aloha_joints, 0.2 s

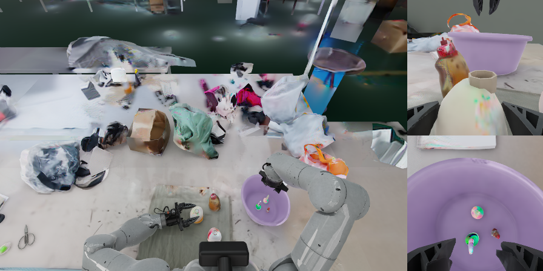R joints -128 67 98 -101 -152 13 -40, 445 -289 199, 15 -15 -98, -69 -72 1, 44. L joints 45 -33 6 -77 -65 -45 -40, 374 95 68, 28 -96 -7, -96 -28 0, 56. Camera -76 46 1174, 67 1 -74, 0 -100 0
[0.783, -0.573, 0.107, -1.347, -1.129, -0.784, -0.692, 0.70, -2.230, 1.163, 1.705, -1.759, -2.660, 0.228, -0.704, 0.56]

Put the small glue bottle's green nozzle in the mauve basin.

[0.782, -0.573, 0.109, -1.347, -1.130, -0.784, -0.692, 1.00, -2.230, 1.162, 1.704, -1.759, -2.660, 0.228, -0.704, 0.56]
